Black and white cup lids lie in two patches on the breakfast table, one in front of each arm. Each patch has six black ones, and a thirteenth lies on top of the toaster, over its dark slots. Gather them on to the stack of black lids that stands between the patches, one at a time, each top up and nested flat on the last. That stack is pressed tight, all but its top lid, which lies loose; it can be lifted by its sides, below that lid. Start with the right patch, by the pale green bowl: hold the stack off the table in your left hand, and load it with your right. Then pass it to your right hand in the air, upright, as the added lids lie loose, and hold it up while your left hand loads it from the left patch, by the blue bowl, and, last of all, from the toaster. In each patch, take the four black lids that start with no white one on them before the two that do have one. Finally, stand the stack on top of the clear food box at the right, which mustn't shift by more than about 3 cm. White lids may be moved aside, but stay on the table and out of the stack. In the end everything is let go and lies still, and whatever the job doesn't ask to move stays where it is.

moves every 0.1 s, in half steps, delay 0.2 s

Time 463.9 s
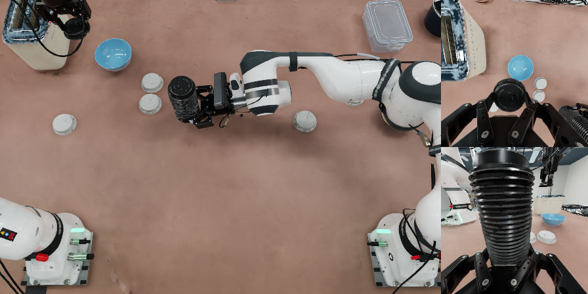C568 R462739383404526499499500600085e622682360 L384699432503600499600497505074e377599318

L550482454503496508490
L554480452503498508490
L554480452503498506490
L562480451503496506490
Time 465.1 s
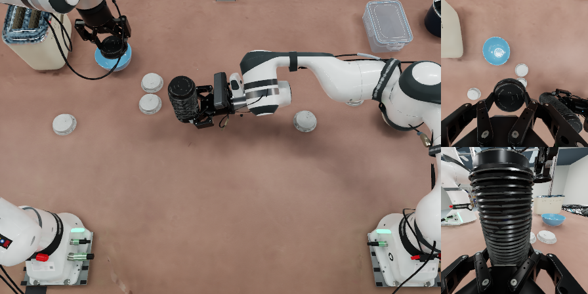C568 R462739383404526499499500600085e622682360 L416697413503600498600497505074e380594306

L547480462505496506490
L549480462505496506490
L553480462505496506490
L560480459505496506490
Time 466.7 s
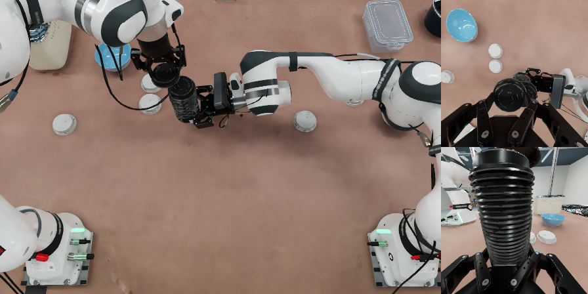C568 R462739383404526499499500600085e622682360 L457697388502600497600498505074e385593300

L528512498505498506490
L524510504505498506490
L520506506506496504490
L517504507506496504490
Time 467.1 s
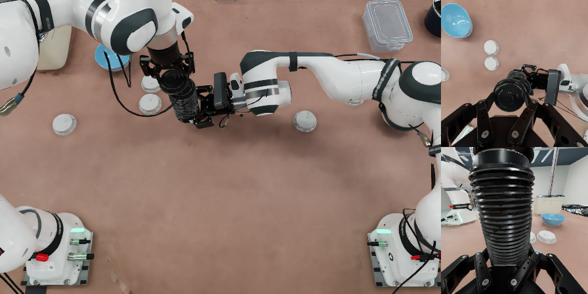C568 R462739383404526499499500600085e622682360 L462699384502600497600498505074e386594300

L515502507506496504490
L515502507505496506490
L518502505505496506490
L513500509505496506490
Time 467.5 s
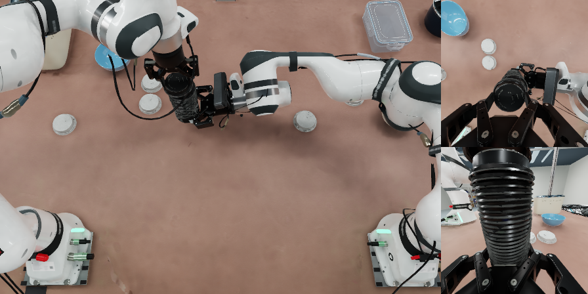C568 R462739383404526499499500600085e622682360 L465700383502600497600498505074e387594300

L509498515506496504490
L504496518506496504490
L503496518506496504490
L501496518505496506490
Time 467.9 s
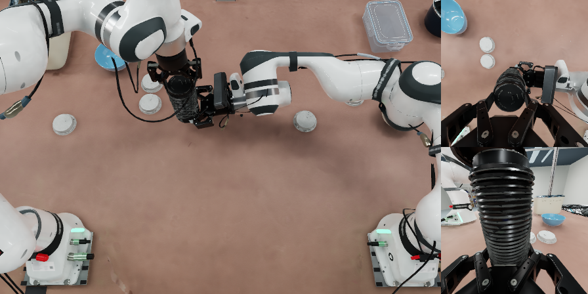C568 R462739383404526499499500600085e622682360 L467701381502600497600498505074e388594300

L501496518505496506490
L503496516504498504490
L505494512
L505496508
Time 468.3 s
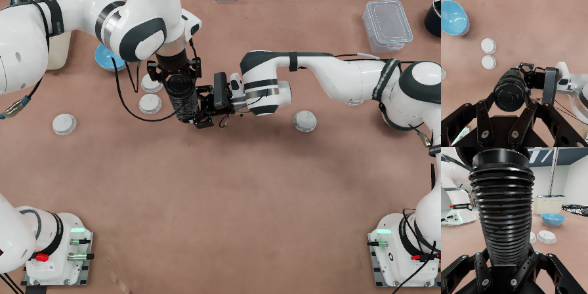C568 R462739383404526499499500600085e622682360 L466701382501600499600499506074e388594300

L501498506
L500498502
hold
L496498496
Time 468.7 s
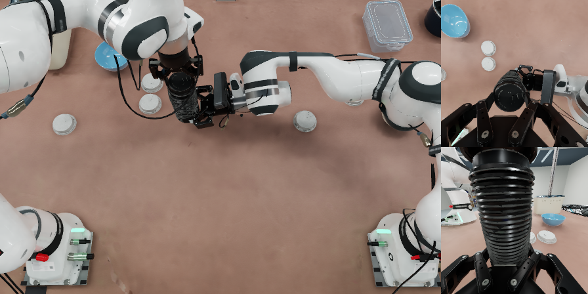C568 R462739383404526499499500600085e622682360 L467700384500600500600500506074e389595301

L494498496
L496498496
L496498498
hold
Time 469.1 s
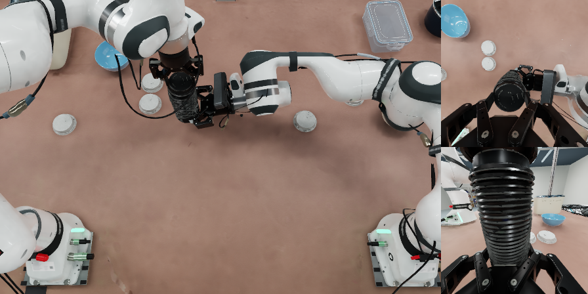C568 R462739383404526499499500600085e622682360 L467700384500600500600500506074e389595301

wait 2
L498508500
L498518500
L498526500
L498532500
L498530500
L500524500
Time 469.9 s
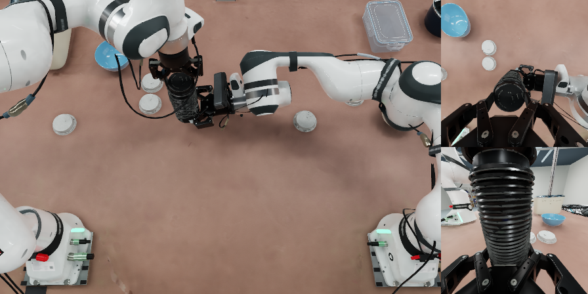C568 R462739383404526499499500600085e622682360 L467701384499600499600501506074e389595302

L502518502
L502512502
L502512502
L500510500
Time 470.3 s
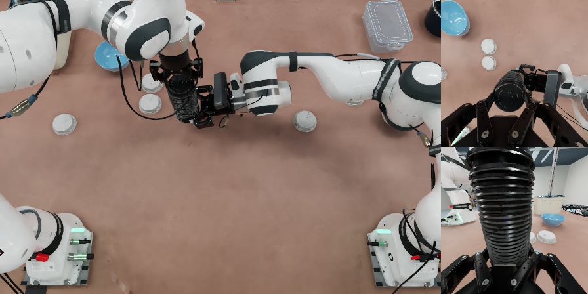C568 R462739383404526499499500600085e622682360 L467703384499600498600501506074e390595303

L498508500
L498504498
L498498500502500500515
L498496500502500500515
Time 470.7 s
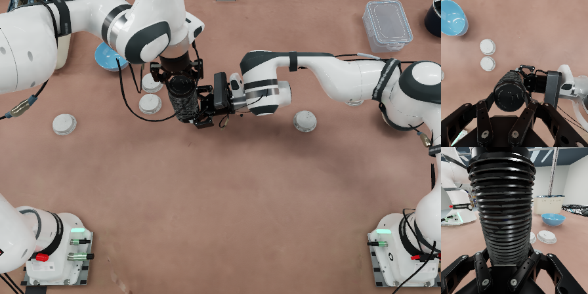C568 R462739383404526499499500600085e622682360 L467705384500600499600500506074e390595303

L498474500500500500515
L498454498500500500509
L490436497
L482422497
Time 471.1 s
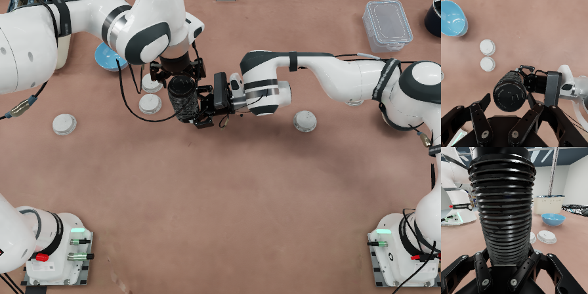C568 R462739383404526499499500600085e622682360 L467705384500600500600500506088e390595302

L466422495
L452430494
L430442494
L412452493
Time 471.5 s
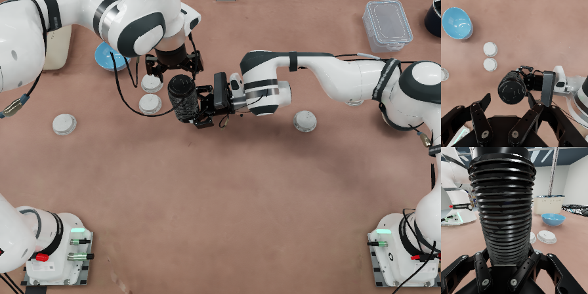C568 R462739383404526499499500600085e622682360 L466698384501600501600499507088e388594300

L404462490
L423474486
L431476482
L441480481
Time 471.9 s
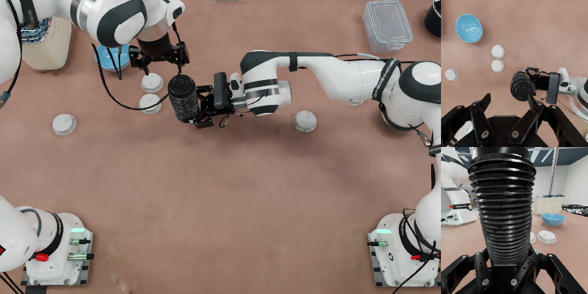C568 R462739383404526499499500600085e622682360 L455690386500600501600500507088e382592295

L443480481
L447480484
L453480486
L459482487
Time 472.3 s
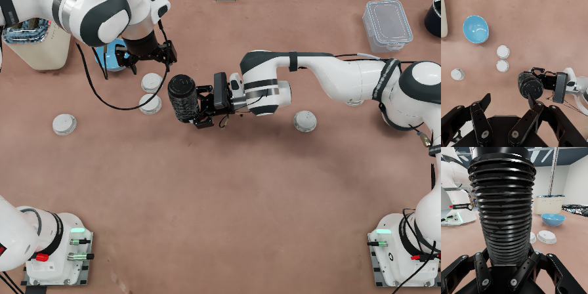C568 R462739383404526499499500600085e622682360 L449689385500600501600500507088e379591292

L463484487
L465484485
L467484485
L467484485
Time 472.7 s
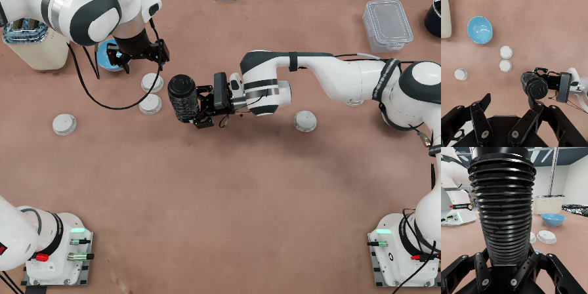C568 R462739383404526499499500600085e622682360 L444687385500600501600500507088e376591290

L473486488
L477486488
L483488489
L485488487
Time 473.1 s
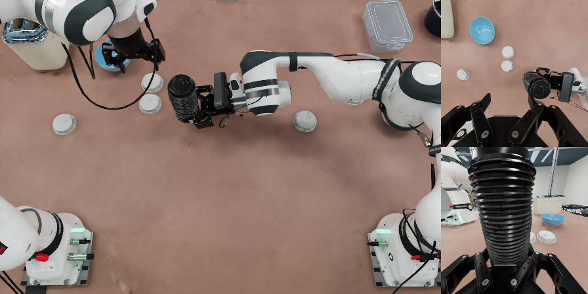C568 R462739383404526499499500600085e622682360 L441687385500600501600500507088e375590289

L485490487
L485490487
L489490489
L493492491
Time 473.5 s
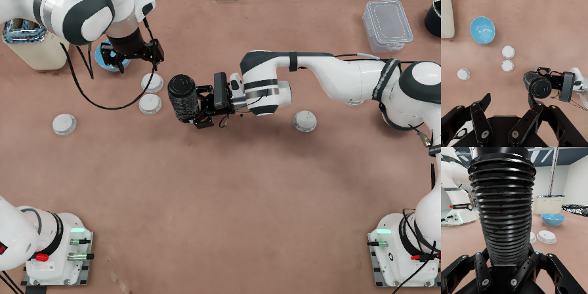C568 R462739383404526499499500600085e622682360 L440687385500600500600500507088e375590288

L499496494
L504500496
L506502499
L506502500
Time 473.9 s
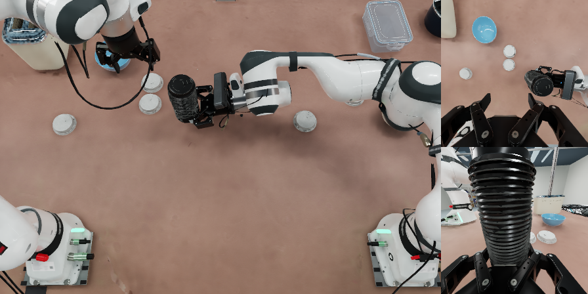C568 R462739383404526499499500600085e622682360 L439685384500600500600500506088e374590287

L504502502
L502502502
L502502504
L502502504
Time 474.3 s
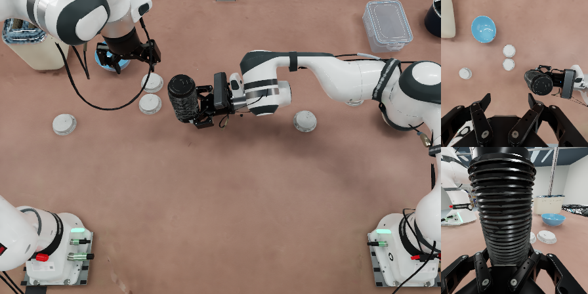C568 R462739383404526499499500600085e622682361 L439685383500600500600500506088e374590287

L502502502
L502502502
L504502502
R515496507 L504502502
R533492517 L504502502
R558486529500502500490 L504502502
R581478537500506502490 L504502502
R588474533500506502490e592506506 L504502502
R594472530500510502490 L504502502
R594470526500512502490 L504502502
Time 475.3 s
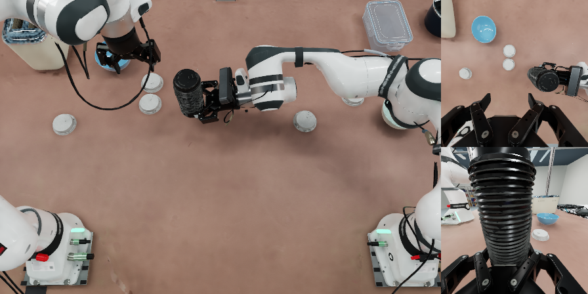C568 R468738389404527502502500600085e626680361 L439685383500600500600500506088e374590287

R592466524498514504490 L504500502
R569466518498512506490 L504500502
R566464524499514508490 L504498502
R568464530499516508490 L504498502
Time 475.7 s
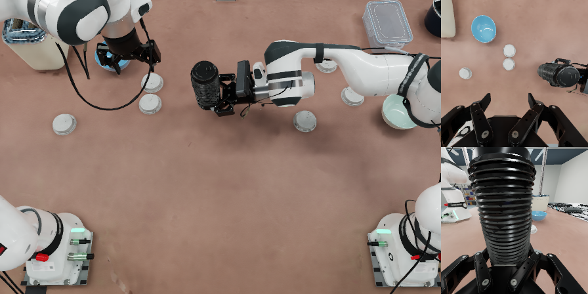C568 R480737394405530506506499600085e638679362 L439686383500600499600500506088e374590287

R575462534499518510490 L504498502
R562464529501516510490 L504498502
R568462532501516512490 L504498502
R571462534501518510490 L502498502
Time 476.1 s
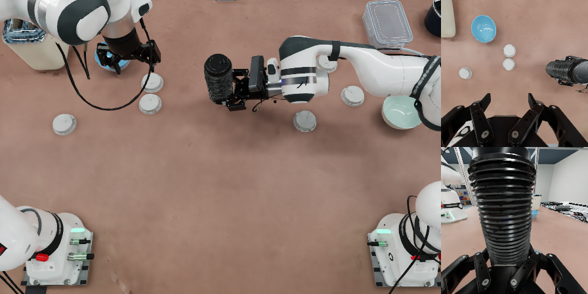C568 R492735400406531513513500599085e648681360 L439686383500600499600500506088e374590287

R579460537499520510490
R566462528499516510490
R570464528499516510490
R574466532501516510490
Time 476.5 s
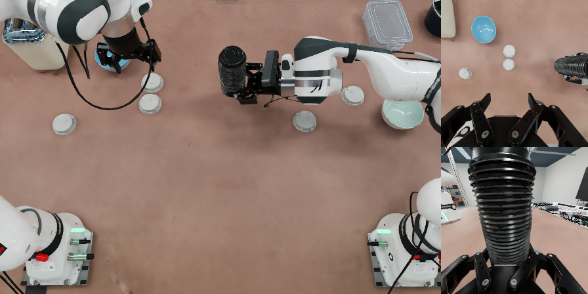C568 R501733405407530519520499598085e656684358 L439685383500600500600500506088e374590287

R581468539501518508490
R566468530501516508490
R568468532501516510490
R569468534501518510490
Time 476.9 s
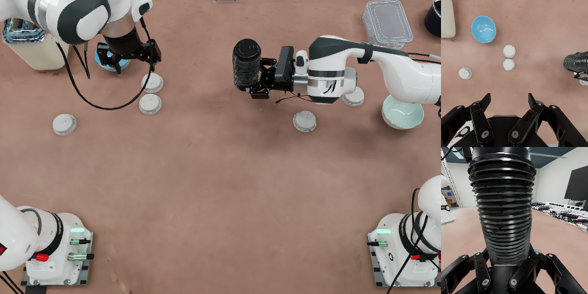C568 R514731411408530526527499596085e666684355 L439685383500600500600500506088e374590287

R577470538501520510490e559520465
R564470531501516508490e551516468
R568472528501516508490
R574470530503516506490
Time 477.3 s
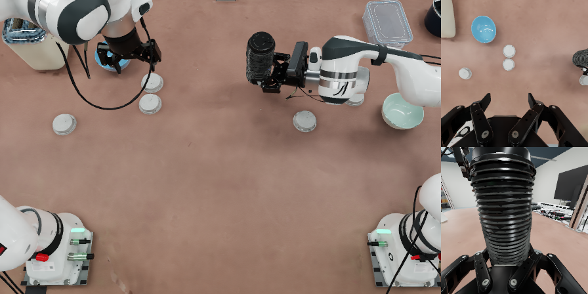C568 R525731417410529533535500594085e673685351 L439685383500600500600500506088e374590287

R581468539503518506490
R568468532503516506490e545504468
R569470534503516506490e545502466
R572472532503516506490
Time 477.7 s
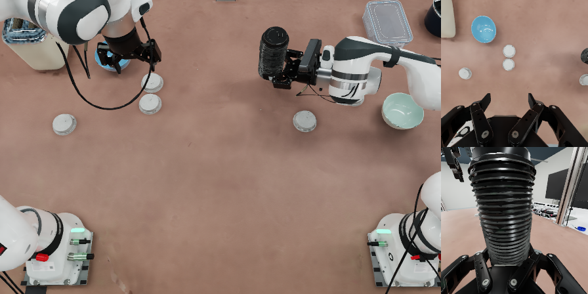C568 R535731423413529540542500591085e679685347 L439685383500600500600500506088e374590287

R580474533504516504490
R568470530504514504490
R572468532504516504490
R574468532504516504490
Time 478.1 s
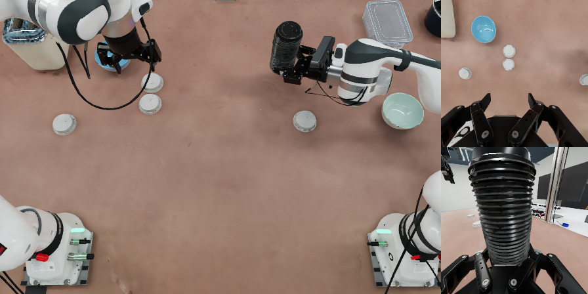C568 R546731428416528546548501588085e685686343 L439685383500600500600500506088e374590287

R579470537504518504490e539484467
R566470530504514504490e532484473
R568474526502514502490
R572472526504512502490
